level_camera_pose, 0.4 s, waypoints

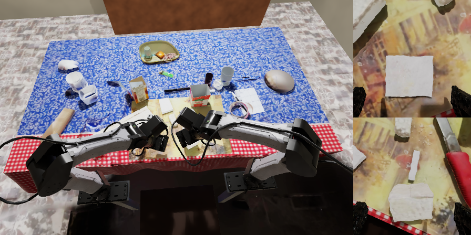R 49 769 348, -19 92 34, 89 1 46, 94. L -113 814 339, 12 93 36, 96 -1 -30, 94. Camera 871, -1 87 49, 100 2 0
R512692337481592534589501546094 L472703335512593536596499470094

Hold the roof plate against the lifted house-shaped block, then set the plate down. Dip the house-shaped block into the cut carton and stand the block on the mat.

R513692337482592534589500546094 L472704334511593536595500470094
